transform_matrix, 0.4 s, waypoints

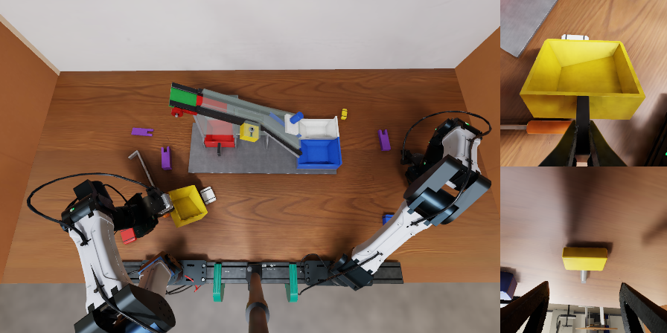R 257 -544 46, -48 -13 -87, 24 -97 1, 58. L 169 265 138, 26 -47 -84, -88 -48 0, 10. Camera 49 9 891, 32 1 -95, 0 -100 -1
right matrix: 0.846 0.241 -0.476 0.257 0.206 -0.970 -0.126 -0.544 -0.492 0.008 -0.871 0.046; gripper: 0.058
left matrix: 0.401 -0.878 0.260 0.169 -0.740 -0.478 -0.474 0.265 0.540 -0.002 -0.842 0.138; gripper: 0.010

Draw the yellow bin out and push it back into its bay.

right matrix: 0.847 0.241 -0.475 0.257 0.208 -0.971 -0.122 -0.544 -0.490 0.004 -0.872 0.045; gripper: 0.059
left matrix: 0.396 -0.872 0.288 0.174 -0.712 -0.490 -0.503 0.259 0.580 -0.006 -0.814 0.143; gripper: 0.000
